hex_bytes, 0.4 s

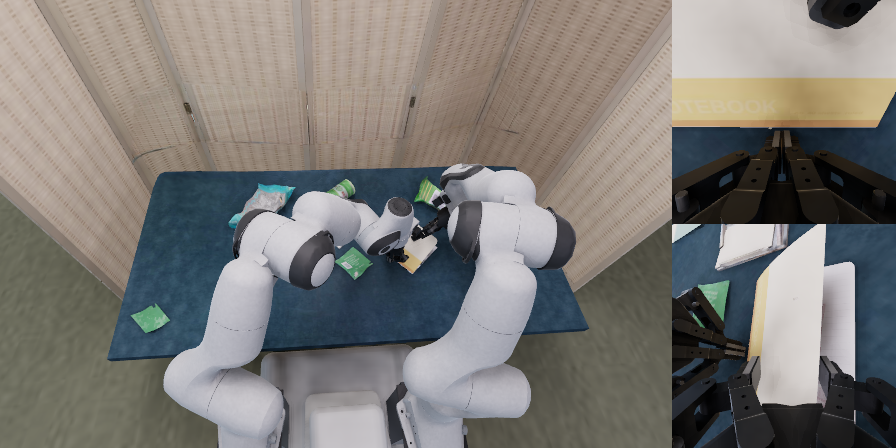R 308 1093 700, -62 79 -2, 55 45 70, 51. L 209 1140 632, 6 100 6, 73 0 -69, 1. Camera 1165, 1 83 56, 100 -2 0

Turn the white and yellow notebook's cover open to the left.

86A712766A4073A9346648037FE7FC800800800FFF
